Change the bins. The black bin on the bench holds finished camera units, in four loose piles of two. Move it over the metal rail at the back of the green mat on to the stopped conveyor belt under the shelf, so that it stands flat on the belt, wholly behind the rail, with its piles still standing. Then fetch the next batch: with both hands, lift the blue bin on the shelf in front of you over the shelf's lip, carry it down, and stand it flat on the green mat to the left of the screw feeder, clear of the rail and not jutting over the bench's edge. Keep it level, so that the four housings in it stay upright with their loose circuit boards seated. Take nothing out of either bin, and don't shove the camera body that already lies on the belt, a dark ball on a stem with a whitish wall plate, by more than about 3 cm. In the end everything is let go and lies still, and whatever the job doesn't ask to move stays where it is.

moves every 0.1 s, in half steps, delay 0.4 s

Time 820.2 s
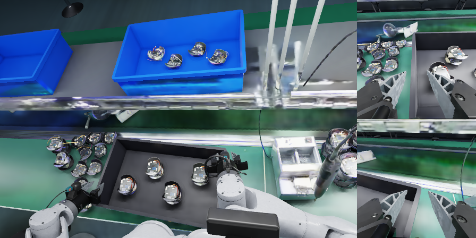C556 R490714342500558581600501499047e559701261 L362715322517567573597500477046e392661211

Re492504489
Re494504491
hold
hold
hold
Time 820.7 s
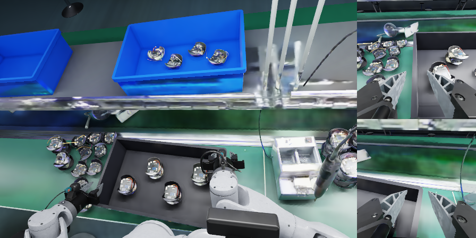C556 R489714343505561579600500493047e551704258 L361715322517567573597500477046e393661211

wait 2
R499510496498504500500 L498510500
R500520492494510501500 L498518500498500500500
R500520492494510501500e460512465 L500520500
R499516494498506500500e463512458 L500516502
R496520493 L500516500
R499520494 L500518500
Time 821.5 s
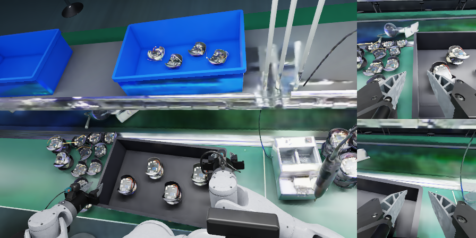C556 R489716343507563578600500491047e549704257 L361716322517567573597500477046e393661212

R502516498e500502488 L500518500
R502512498e506500499 L502510500e500502502
R502514498 L502510500
R504512499 L500512500
R504512499 L500512500
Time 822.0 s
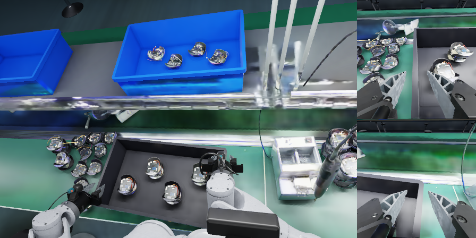C556 R488720342509564577599500488047e544706251 L361720322517567572597500477046e392662213

R504510501 L500512500
R504510501 L500512500
R504510499 L500512500
R502510500 L500510500
R502508500 L500508500
